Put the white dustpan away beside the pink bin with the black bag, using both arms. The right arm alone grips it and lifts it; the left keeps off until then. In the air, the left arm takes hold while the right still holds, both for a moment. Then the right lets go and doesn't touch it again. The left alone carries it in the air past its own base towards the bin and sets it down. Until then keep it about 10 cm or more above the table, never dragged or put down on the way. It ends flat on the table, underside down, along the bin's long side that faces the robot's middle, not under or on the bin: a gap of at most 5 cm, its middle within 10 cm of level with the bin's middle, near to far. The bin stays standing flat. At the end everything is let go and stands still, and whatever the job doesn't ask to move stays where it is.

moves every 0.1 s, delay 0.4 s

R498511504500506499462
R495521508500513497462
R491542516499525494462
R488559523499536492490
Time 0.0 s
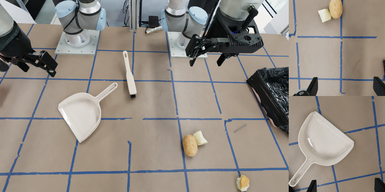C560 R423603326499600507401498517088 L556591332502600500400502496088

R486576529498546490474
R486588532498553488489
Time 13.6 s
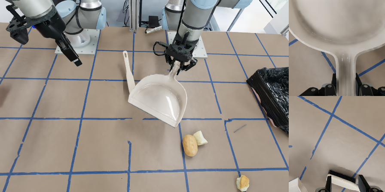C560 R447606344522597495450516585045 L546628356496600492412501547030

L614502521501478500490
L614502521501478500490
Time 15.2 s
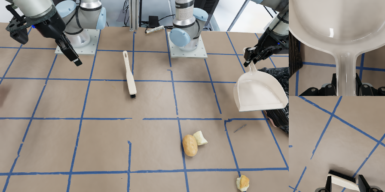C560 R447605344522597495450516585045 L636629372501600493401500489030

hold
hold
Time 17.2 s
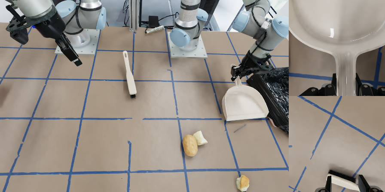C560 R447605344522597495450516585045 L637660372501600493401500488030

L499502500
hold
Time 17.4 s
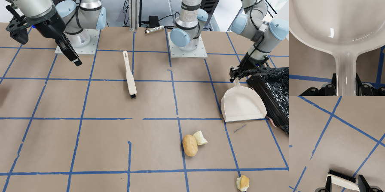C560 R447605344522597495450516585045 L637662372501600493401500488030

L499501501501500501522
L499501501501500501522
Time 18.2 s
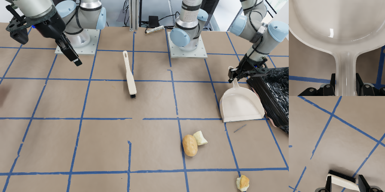C560 R447605344522597495450516585045 L636664372500600493401499488043

hold
hold
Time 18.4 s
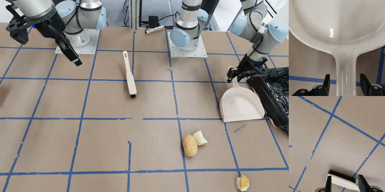C560 R447605344522597495450516585045 L636664372500600493401499488052

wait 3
L500492500
L500484499
L500468499
L500455499
L500442499
L500433500
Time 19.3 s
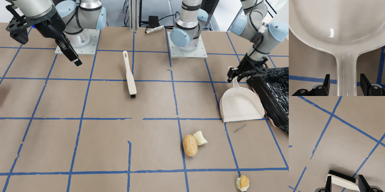C560 R447605344522597495450516585045 L637663372500600493401499488052

L499434500
L499438500
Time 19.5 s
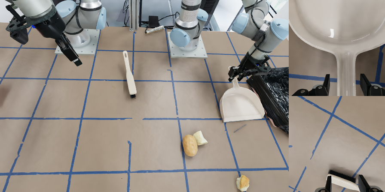C560 R447605344522597495450516585045 L637660372500600493401499488052

L499455500
L499471500
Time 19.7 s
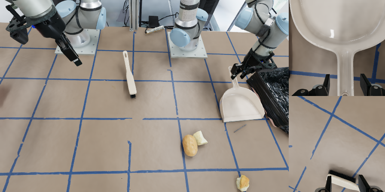C560 R447605344522597495450516585045 L637653372500600493401499488052

L499484500
L499492500
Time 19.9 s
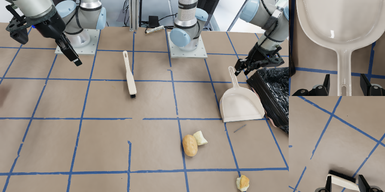C560 R447605344522597495450516585045 L637645371500600493401499488052

L500497500
hold
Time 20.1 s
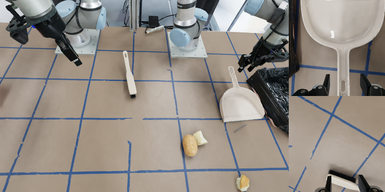C560 R447605344522597495450516585045 L637639371500600493401499488052

L500502500
L500503500
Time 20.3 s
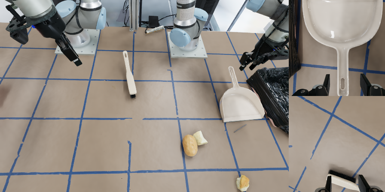C560 R447605344522597495450516585045 L637636372500600493401499488052

L500503500
L500503500
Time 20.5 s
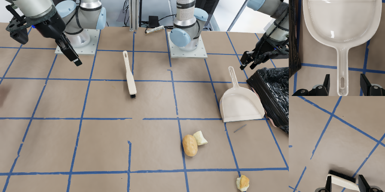C560 R447605344522597495450516585045 L637635372500600493401499488052

L499503500
L500502500
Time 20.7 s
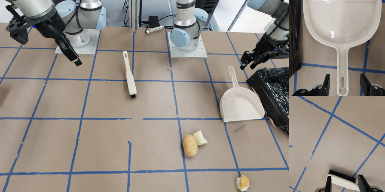C560 R447605344522597495450516585045 L637635372500600493401499488052

hold
hold
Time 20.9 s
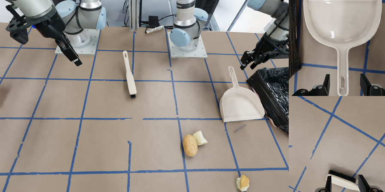C560 R447605344522597495450516585045 L637635371500600493401500488052

hold
hold
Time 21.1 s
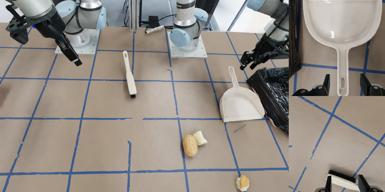C560 R447605344522597495450516585045 L637636371500600493401499488052

hold
hold
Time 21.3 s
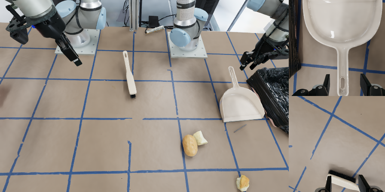C560 R447605344522597495450516585045 L637636371500600493401499488052

hold
hold
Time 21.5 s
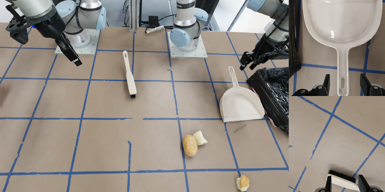C560 R447605344522597495450516585045 L637636371500600493401499488052

hold
hold
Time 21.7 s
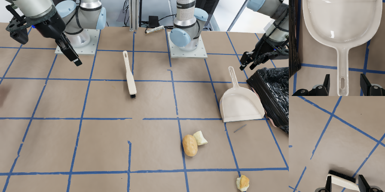C560 R447605344522597495450516585045 L637636372500600493401499488052

hold
hold
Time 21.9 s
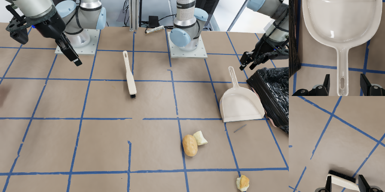C560 R447605344522597495450516585045 L637636372500600493401499488052

hold
hold
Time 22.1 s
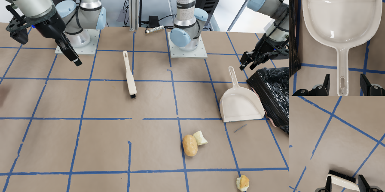C560 R447605344522597495450516585045 L637636372500600493401499488052

hold
hold
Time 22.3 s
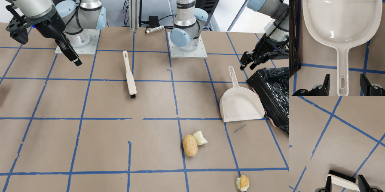C560 R447605344522597495450516585045 L637636371500600493401499488052

done
